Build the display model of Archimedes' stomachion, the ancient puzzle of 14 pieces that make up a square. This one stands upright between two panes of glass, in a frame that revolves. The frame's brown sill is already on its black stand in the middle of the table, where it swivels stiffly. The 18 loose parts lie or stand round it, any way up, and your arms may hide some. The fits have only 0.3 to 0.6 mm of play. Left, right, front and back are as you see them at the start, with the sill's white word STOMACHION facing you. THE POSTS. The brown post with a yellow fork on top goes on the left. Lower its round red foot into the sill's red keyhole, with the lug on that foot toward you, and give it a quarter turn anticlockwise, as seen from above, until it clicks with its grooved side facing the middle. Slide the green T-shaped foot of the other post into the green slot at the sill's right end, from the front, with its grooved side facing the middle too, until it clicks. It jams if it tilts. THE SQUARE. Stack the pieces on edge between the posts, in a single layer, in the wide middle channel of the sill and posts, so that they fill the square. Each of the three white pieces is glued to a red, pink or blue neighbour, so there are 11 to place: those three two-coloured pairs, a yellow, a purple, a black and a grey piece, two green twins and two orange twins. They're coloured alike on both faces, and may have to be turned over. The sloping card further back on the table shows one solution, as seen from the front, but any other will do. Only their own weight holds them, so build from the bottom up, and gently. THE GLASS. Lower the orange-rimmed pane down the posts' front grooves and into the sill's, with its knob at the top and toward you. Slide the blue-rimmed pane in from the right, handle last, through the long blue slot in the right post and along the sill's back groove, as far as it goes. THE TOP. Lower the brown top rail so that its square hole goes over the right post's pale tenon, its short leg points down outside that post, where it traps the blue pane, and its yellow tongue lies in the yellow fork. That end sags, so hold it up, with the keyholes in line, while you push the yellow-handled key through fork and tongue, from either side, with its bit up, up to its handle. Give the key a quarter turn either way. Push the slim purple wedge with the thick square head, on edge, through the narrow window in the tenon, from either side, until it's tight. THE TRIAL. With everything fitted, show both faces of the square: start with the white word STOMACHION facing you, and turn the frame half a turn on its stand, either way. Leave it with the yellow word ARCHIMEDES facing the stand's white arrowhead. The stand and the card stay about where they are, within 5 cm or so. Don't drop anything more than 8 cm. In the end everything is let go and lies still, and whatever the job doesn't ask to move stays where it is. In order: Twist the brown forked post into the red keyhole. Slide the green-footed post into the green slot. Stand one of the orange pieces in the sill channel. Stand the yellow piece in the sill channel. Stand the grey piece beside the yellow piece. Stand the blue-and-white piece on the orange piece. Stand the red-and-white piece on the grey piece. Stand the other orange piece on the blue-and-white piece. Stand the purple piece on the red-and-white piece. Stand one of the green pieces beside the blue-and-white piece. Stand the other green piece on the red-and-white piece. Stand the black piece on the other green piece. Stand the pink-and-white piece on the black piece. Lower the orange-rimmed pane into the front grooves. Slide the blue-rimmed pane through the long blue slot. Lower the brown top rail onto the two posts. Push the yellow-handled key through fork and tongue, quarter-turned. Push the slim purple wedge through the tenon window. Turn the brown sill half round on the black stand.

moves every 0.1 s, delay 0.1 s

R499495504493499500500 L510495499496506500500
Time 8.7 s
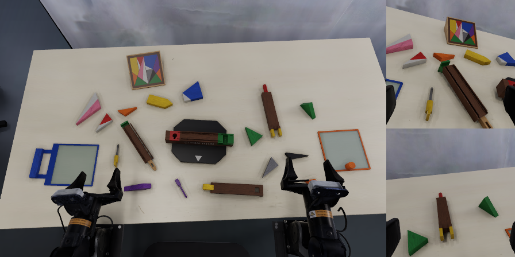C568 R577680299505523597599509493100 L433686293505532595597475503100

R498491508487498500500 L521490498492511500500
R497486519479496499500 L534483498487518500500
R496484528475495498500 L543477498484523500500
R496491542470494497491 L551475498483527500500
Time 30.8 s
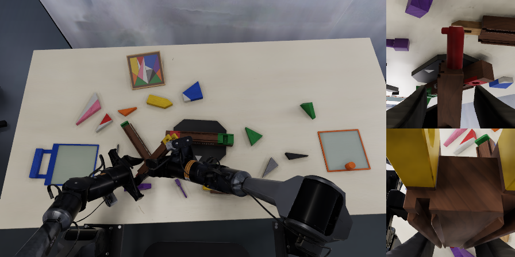C568 R467696303420551532560570540034 L461701299559570540445498584042

L488481491512512512500
L488485494518516517500
L488489496521518521500
L489496499524521524500
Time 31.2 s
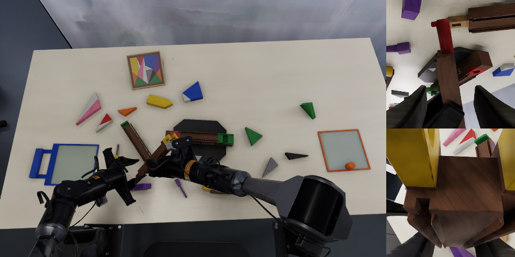C568 R468696303420551532560570540034 L458695297555572542458481589042

L489499502525522526500
L489501506526523527500
L489502508527523527500
L490503509527523527500
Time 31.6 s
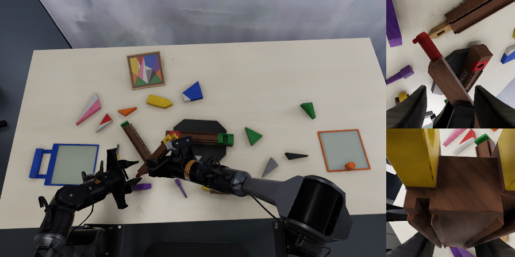C568 R468696303420551532560570540034 L456695296548575546489453588042

L490505508526524528500
L490506507525524528500
L490505507525524528500
L491503507525523528500
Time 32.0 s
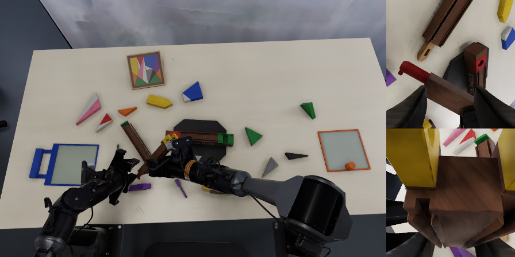C568 R468696303420551532560570540034 L455696298540574553527435571042

L492502508525523528500
L492501508523521526500
L492500507521519524500
L493500506517515520500
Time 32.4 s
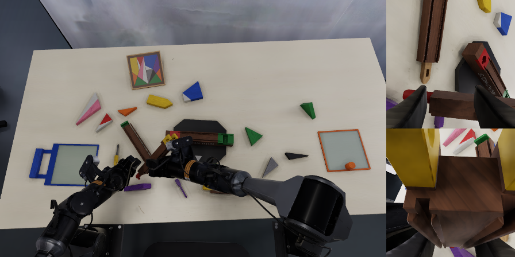C568 R468696303420551532560570540034 L454696300535572560560433544042

L494499505515512517500
R503500510501502493490 L495499504510508511500
R506502521501505487490 L495499503507504507500
R514499533502508479490 L496500502505501504500
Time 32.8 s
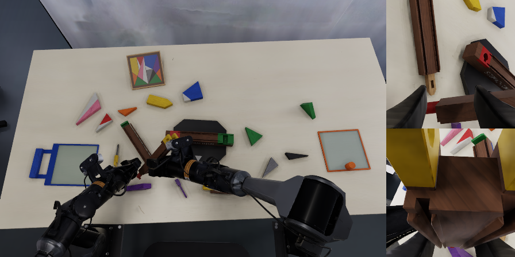C568 R468697304422554533563567539034 L453696301533569564575439528042

R521496541502510474490 L496500501503499502500
R532491542501512470490 L495500501503499501500
R539486540500513467490 L495500501503499501500
R544482534498516466490 L496500501502500502500
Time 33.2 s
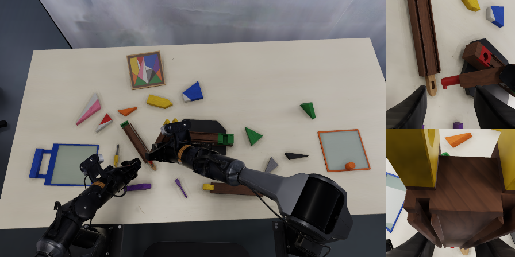C568 R474695316444572542583546532034 L453696301532569565576440526042

R546479529498518466490 L497499502
R534480524505521469490 L498499502
R522481521511524473490 L499499501
R504484517517523481490
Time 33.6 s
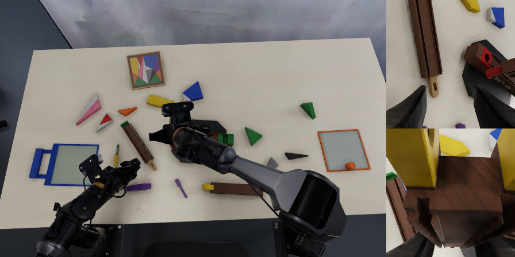C568 R485688326481584551598515513034 L452696301532568566576441525042

R493485514521520487490
R493499510517514493490
R497511507512509496490
R501511506506505498490
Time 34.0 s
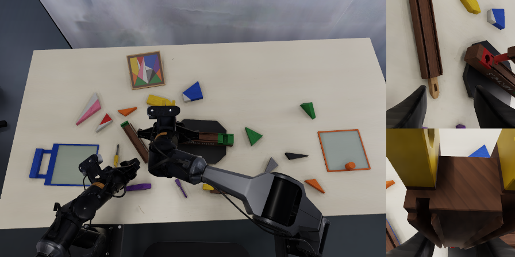C568 R482685329501574567600501497034 L452696301531568566576441526042

R503506505504502498490
R503502504
R502500503
R502500502
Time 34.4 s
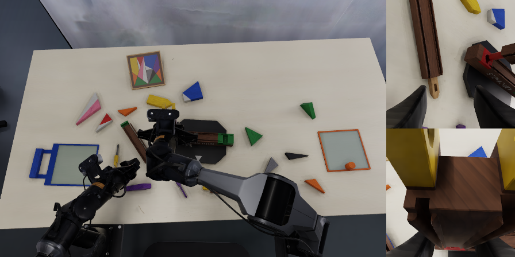C568 R482688329504572569600500494034 L452696301531569566576441526042

R502500502
R501500502
hold
hold
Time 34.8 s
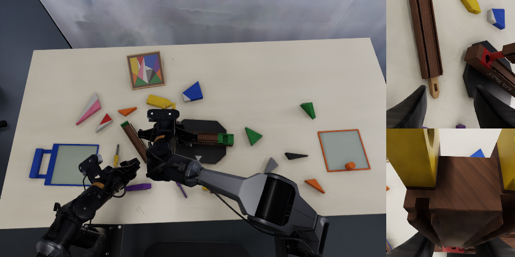C568 R482688330504571570600500494034 L452696301531569566576441526042

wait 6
R500500499499501501490
R500501499
R500502499
R500503499
R501504499
